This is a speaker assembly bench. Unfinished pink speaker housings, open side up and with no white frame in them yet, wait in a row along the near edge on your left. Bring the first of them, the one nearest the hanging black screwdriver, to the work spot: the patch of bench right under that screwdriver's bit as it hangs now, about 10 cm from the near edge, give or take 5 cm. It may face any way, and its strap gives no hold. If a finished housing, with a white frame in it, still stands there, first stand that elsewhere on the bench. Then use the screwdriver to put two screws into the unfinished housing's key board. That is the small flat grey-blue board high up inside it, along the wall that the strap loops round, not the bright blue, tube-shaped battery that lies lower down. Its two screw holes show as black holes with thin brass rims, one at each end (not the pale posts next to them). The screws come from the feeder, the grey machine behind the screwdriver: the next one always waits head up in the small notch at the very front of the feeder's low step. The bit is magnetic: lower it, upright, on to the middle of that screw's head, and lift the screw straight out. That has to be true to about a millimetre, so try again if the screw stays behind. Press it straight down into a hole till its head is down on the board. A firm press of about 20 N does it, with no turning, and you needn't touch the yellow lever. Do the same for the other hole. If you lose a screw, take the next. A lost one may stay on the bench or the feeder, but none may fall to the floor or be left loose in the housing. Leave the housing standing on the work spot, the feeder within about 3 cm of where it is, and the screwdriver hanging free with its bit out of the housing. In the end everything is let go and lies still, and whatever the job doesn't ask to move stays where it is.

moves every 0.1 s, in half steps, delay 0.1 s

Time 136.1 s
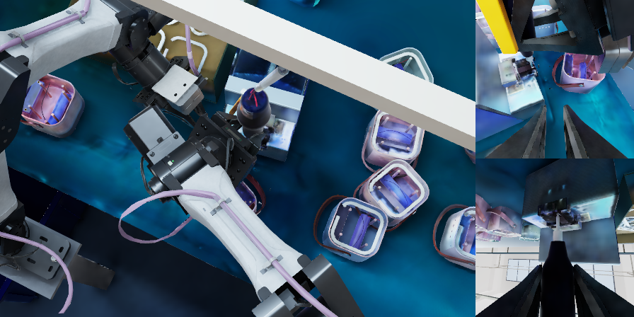C575 R507733321554562557427502568032 L486741326561559447436498423017

R502502499
R501506497
R499506498
R499506498
R501484497502500504490
R502466499505502506490
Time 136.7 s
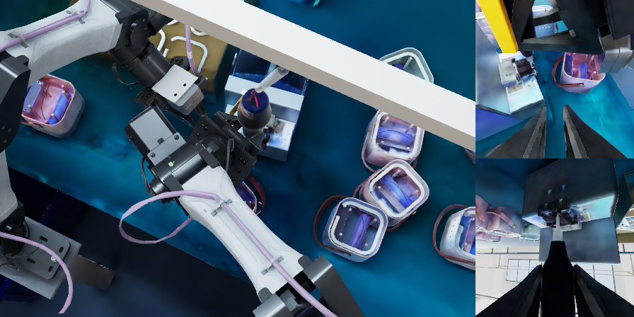C575 R507733320554562557427501568032 L486741326561559447436498423017

R502466499505502506490
R502466499504502504490
R502468499506502504490
R502466499506502504490
R502466499506502504490
R502468499506502504490
R500470500504500504490
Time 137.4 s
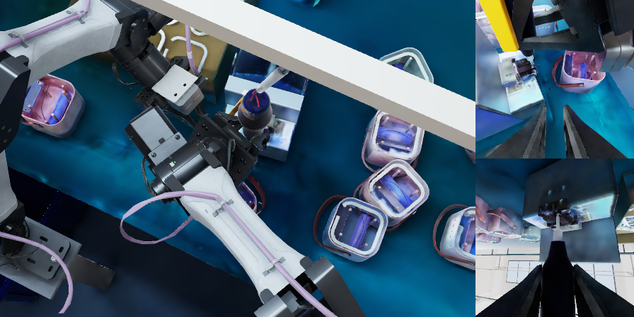C575 R507733320553563557427500568032 L486741326561559447436498423017

R501472502
R499476507508500503490
R496480511509500500490
R497486513507502501490
R498490510506502499490
